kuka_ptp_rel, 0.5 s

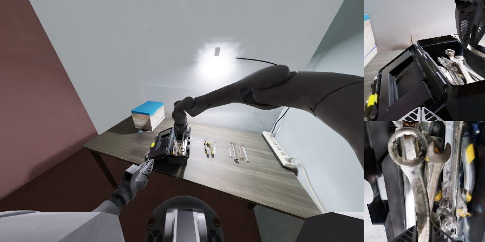R joints 30 -9 -122 -82 -14 2 58, 481 17 135, 43 -5 -90, 12 99 0, 13. L joints 124 11 -7 -133 -1 4 -13, 280 201 130, 93 -25 -28, -30 -95 -14, 0. Base. Camera -120 25 652, 86 0 -51, 0 -100 1

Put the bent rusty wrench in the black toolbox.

R: PTP_REL {A1 -4.49, A2 3.19, A3 -2.65, A4 4.18, A5 -1.42, A6 -1.95, A7 -3.35}
R: GRIP(0.0)
